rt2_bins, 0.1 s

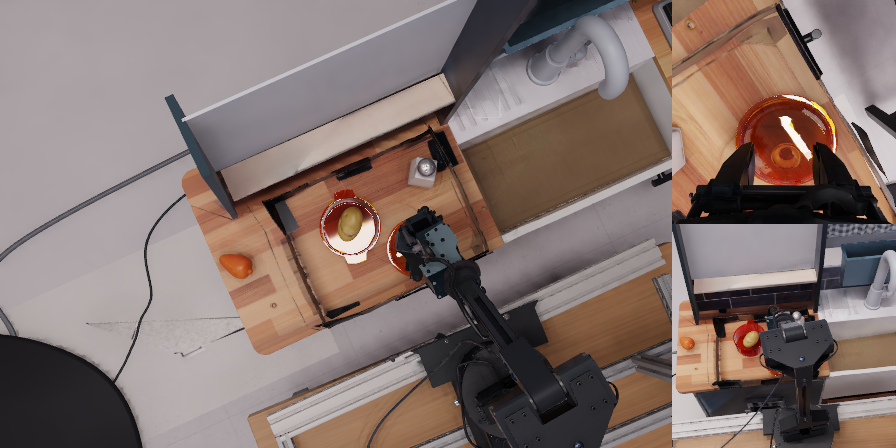R 216 32 33, 1 1 -100, -88 47 0, 43. Camera 222 154 1029, 6 -3 -100, -37 -93 0

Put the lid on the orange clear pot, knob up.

0 128 127 127 128 128 128 44
